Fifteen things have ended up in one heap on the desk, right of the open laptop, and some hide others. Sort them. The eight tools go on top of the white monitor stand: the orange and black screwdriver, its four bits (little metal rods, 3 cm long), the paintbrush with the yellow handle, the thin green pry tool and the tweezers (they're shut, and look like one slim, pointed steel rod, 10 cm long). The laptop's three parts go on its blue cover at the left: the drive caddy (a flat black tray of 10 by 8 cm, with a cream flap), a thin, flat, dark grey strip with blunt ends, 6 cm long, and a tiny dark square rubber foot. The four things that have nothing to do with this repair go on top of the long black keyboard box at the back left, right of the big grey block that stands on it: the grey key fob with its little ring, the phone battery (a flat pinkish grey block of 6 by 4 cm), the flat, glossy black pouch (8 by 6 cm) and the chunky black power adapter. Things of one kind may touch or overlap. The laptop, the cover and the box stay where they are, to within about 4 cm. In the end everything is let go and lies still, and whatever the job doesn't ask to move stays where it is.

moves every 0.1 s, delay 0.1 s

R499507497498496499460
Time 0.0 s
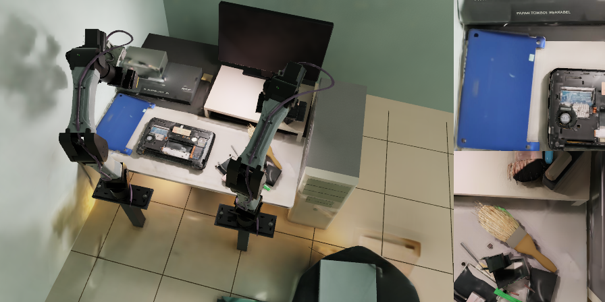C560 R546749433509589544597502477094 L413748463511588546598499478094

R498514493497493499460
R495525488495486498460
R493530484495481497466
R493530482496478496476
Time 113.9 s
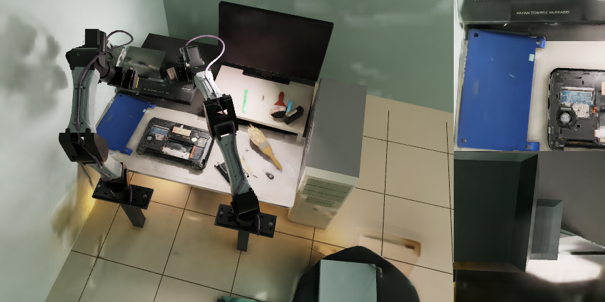C560 R462805526473569567594502535071 L413748463511588546598499478094

R505499500499502498515
R505499500499502498514
R503500499
R503500498
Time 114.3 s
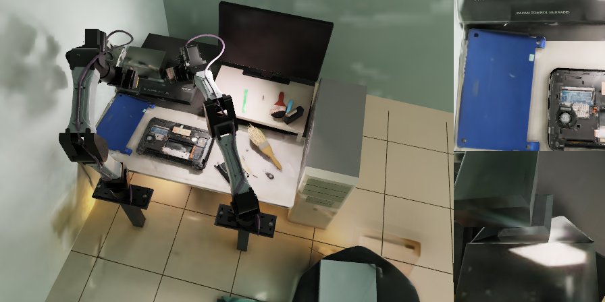C560 R463804527474569568594501534085 L413748463511588546598499478094

R503501498
R503495496
R504486494
R507478484
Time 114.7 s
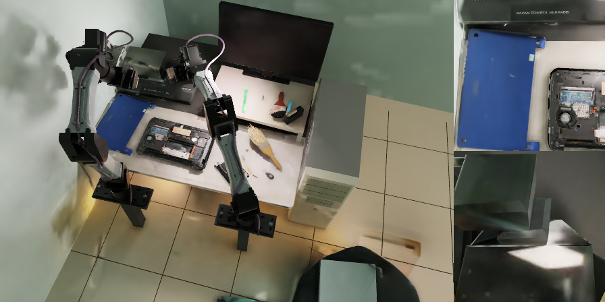C560 R463804527475569568594501534085 L413748463511588546598499478094

R510470474
R513466462498500498500
R514455460501499499500
R512457460502498499460
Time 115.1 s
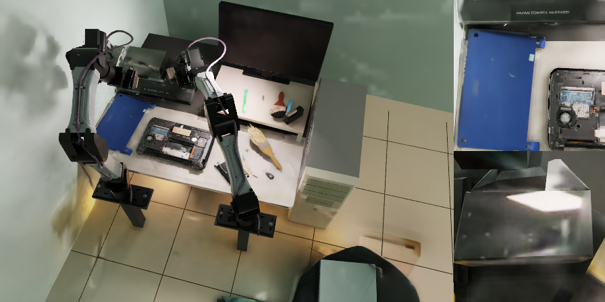C560 R466804519477574563594501534085 L413748463511588546598499478094

R511463460503498499460
R511471458502497499472
R511477456500497498492
R511478457500497498500
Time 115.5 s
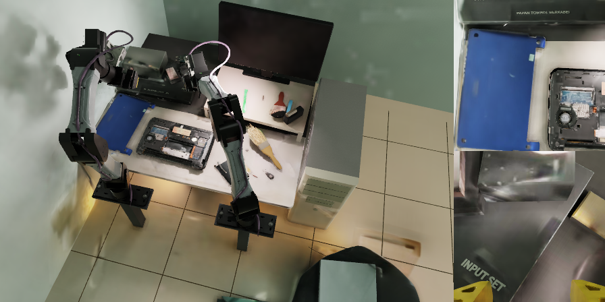C560 R470799505477576561594499535041 L413748463511588546598499478094

R511477457500497498500
R513478456500497498500
R515480456500496498500
R516482457499496498500
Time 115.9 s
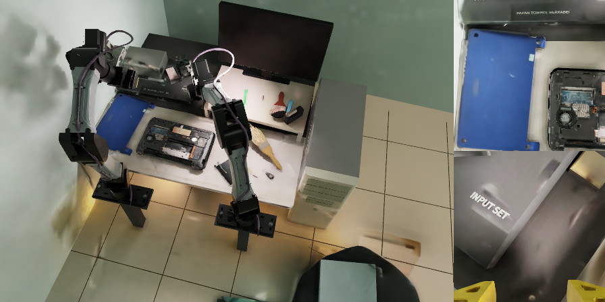C560 R475798492478578558593498538039 L413748463511588546598499478094

R518484457498496498500
R520486457498495498500
R524489455496495497500
R526492454495495497500
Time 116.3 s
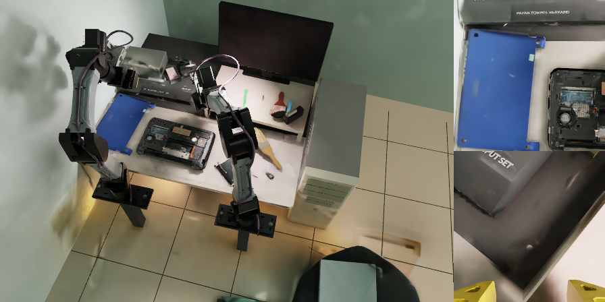C560 R480796481479580557591495541039 L413748463511588546598499478094

R526494454494494497500
R527497453493494497500
R528498453492493497500
R529499454491493497500
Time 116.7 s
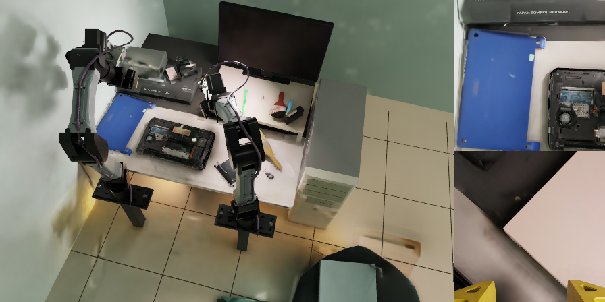C560 R489795470480582553589493544039 L413748463511588546598499478094

R529499454491493497500
R529501453491492497500
R528502451490492497500
R527503451490491497500
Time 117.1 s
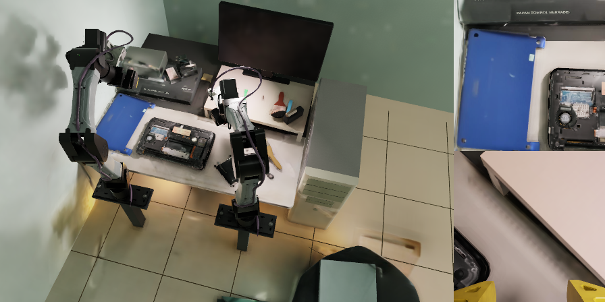C560 R500795460482586548587492548039 L413748463511588546598499478094

R527503451490491497500
R526504450490491498500
R526504449489491498500
R525504449489490499500
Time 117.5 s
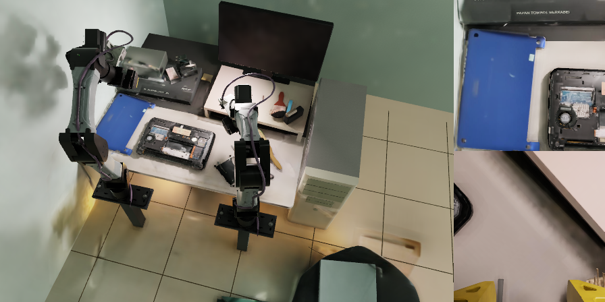C560 R511795450484589542585491552039 L413748463511588546598499478094

R524504449489490499500
R522505448489490499500
R520505448489489500500
R520505448489489500500
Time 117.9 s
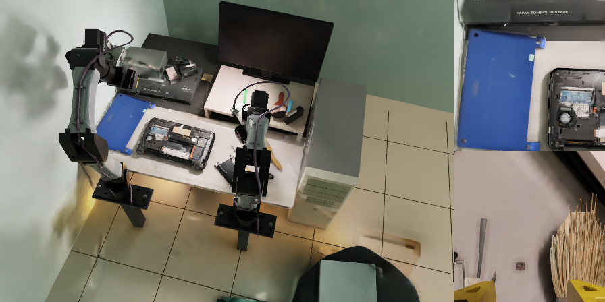C560 R522796440486592536582491557039 L413748463511588546598499478094

R520505448489489501500
R518504448489489501500
R516504448489488502500
R515505448489488502500
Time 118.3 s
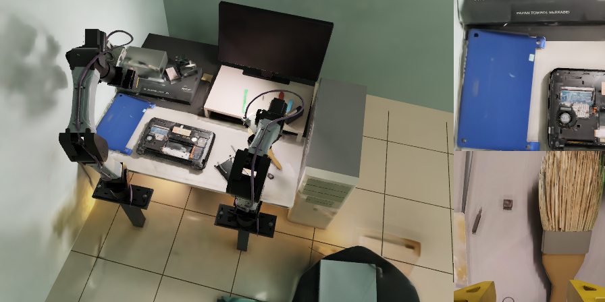C560 R534797430488595529579492561039 L413748463511588546598499478094

R514506448489488503500
R511511450489488503500
R507515455490489504500
R499514464491490504500
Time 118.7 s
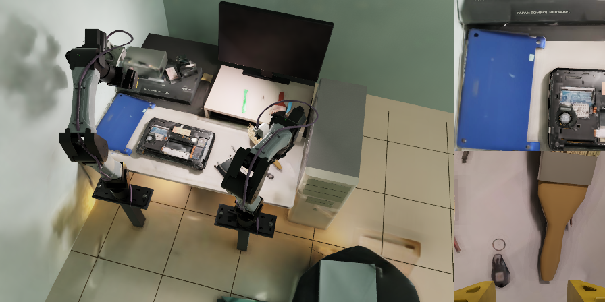C560 R544799420489597522575493566039 L413748463511588546598499478094

R495518471492492505500
R492519476493494505500
R492521477493496505500
R493518481494497504500
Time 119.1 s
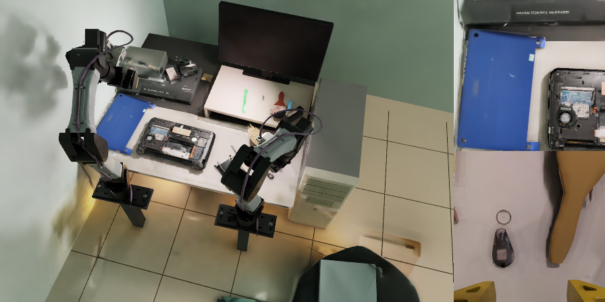C560 R547804414488598518570496571039 L413748463511588546598499478094

R492513484495497504500
R491511486496498504500
R490510487496499504500
R489511487496500505500
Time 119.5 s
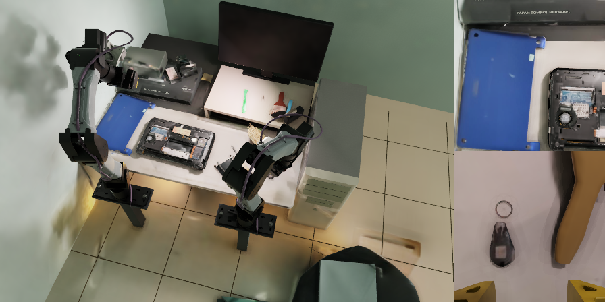C560 R548808413488598517569496573039 L413748463511588546598499478094

R488511487495500505500
R488511487495500505500
R488509487495500505500
R487506487496500505500
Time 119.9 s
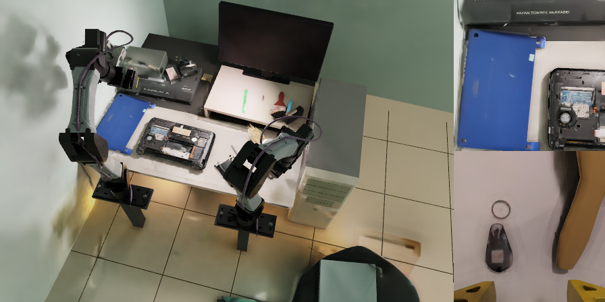C560 R549811413489598517569495573039 L413748463511588546598499478094

R487504487496500505500
R487502486495500505500
R487501486495500505500
R487501486495500505500
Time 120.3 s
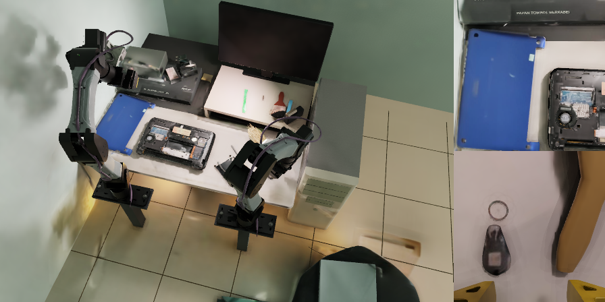C560 R549812413489598517568495573039 L413748463511588546598499478094

R486501486495500506500
R486501486495500506500
R486501486495500506500
R486501486495500506500
R486501486495500506500
R487501487495500505500
R489501489496500505500
R492499493498500503500
R494499495
